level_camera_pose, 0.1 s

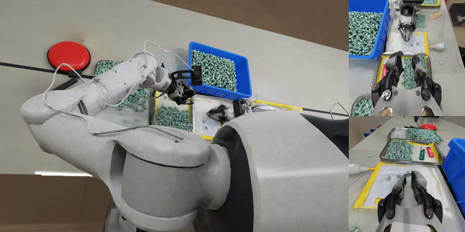R 401 769 449, -98 18 -2, -4 -8 100, 12. L 267 668 443, 85 53 2, 2 0 -100, 22. Camera 802, 26 85 46, 96 -29 0
R600692362402518498496492600012 L567667361585553502502500400022

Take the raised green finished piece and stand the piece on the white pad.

R600692362402518498496492600010
